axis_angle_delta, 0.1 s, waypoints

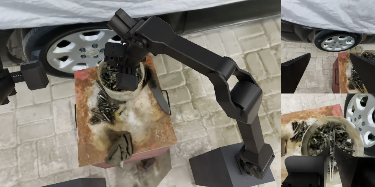R 372 40 112, 10 39 -91, 96 -27 -1, 8. L 345 307 270, 75 -2 -66, -1 -100 2, 86. Camera 32 48 759, 35 -8 -93, -21 -98 0

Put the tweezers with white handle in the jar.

right position: 0.2 0.1 -1.7; rotation: 0.54 -0.59 0.60 0.7; gripper: 0.0
left position: 0.0 0.0 0.0
